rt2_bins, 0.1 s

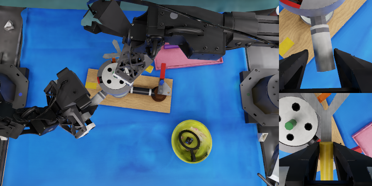R 54 9 215, 13 18 -97, 87 -50 3, 15. L -44 129 138, 35 -46 -82, -80 -61 0, 32. Camera -129 7 668, 21 -3 -98, 1 -100 3

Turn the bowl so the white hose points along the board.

0 134 124 126 127 128 131 255 130 129 128 128 128 124 139
